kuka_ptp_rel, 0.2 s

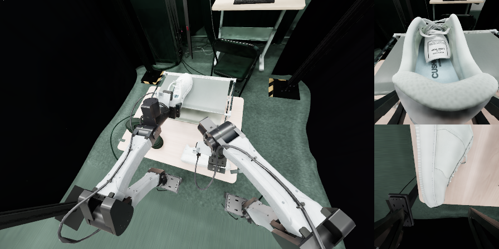R joints 48 91 83 -87 0 -43, 172 -38 168, -6 -6 -100, 100 2 -6, 97. L joints 4 65 47 -6 6 3, 380 237 241, 91 -5 -41, -6 -100 0, 81. Camera 59 3 717, 40 23 -89, 27 -95 -13

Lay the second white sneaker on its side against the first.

R: GRIP(98.2)
L: PTP_REL {A1 0.17, A2 -0.47, A3 5.49, A4 -6.82, A5 0.13, A6 0.12}
L: GRIP(40.1)
